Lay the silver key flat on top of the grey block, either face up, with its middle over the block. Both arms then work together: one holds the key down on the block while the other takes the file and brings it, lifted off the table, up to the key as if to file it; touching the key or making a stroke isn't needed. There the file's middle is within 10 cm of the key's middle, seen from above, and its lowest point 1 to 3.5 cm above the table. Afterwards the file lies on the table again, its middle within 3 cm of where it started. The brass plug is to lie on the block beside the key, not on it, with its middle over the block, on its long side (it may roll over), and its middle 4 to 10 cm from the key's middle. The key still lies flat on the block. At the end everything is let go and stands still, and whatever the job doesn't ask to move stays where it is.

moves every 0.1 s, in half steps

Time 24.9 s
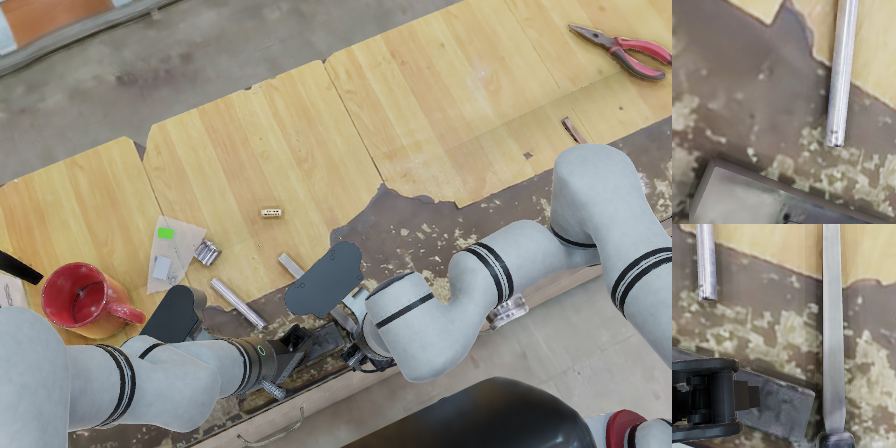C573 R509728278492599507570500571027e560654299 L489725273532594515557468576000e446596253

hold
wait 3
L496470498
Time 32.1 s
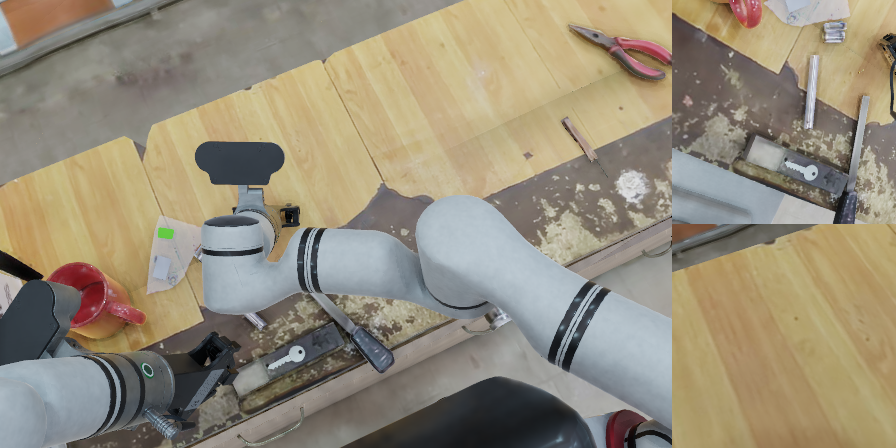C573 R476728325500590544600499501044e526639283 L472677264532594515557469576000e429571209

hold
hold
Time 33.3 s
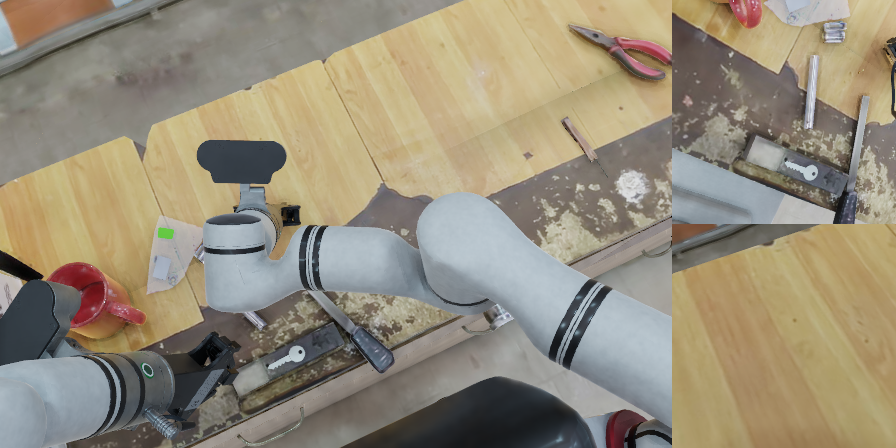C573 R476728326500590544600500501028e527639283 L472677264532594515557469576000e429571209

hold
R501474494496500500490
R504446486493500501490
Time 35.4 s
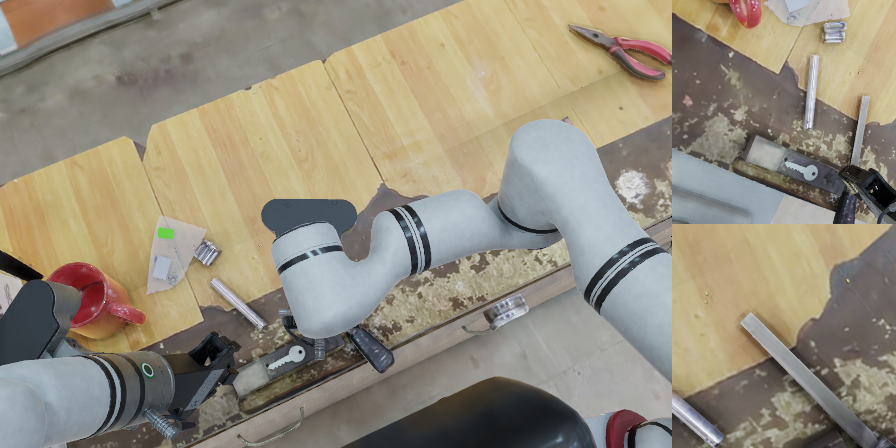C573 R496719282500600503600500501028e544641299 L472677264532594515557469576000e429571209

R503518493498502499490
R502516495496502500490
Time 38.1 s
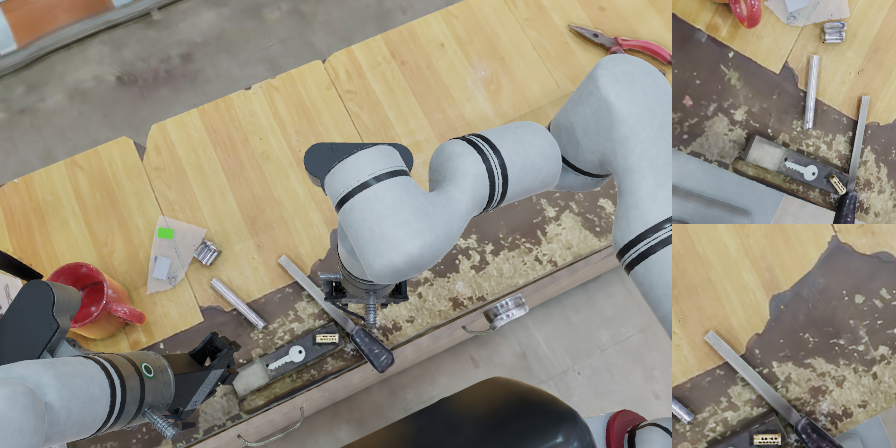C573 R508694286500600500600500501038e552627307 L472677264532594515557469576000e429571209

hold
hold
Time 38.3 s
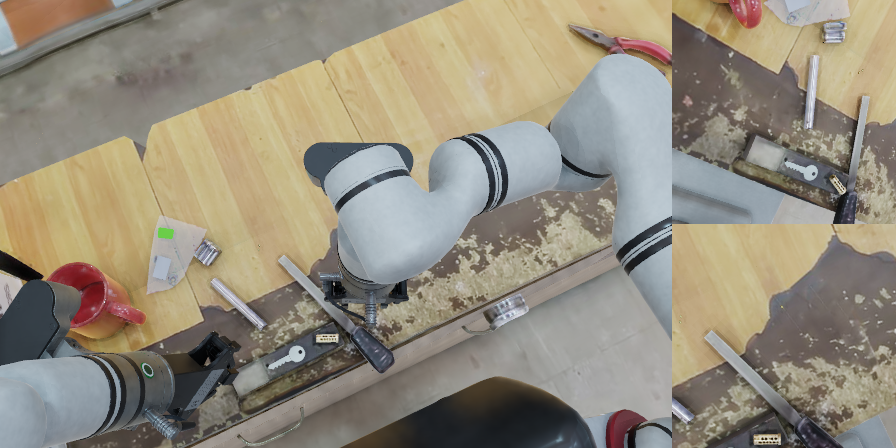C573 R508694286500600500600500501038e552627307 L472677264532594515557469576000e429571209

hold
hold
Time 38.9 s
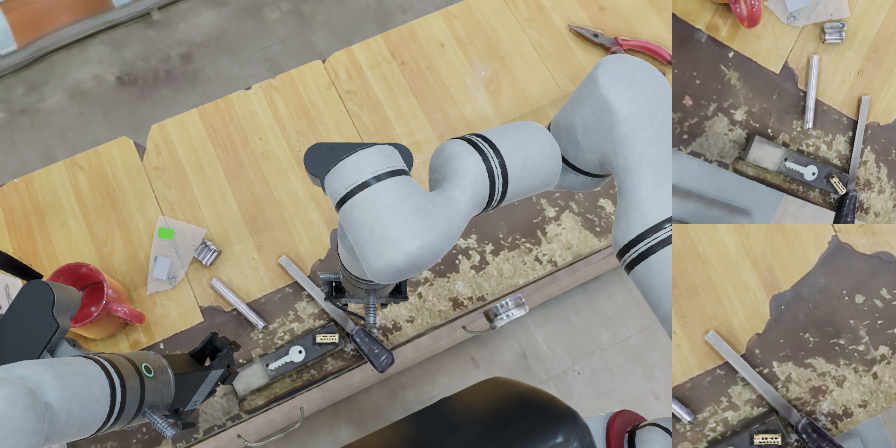C573 R508694286500600500600500501038e552627307 L472677264532594515557469576000e429571209

done
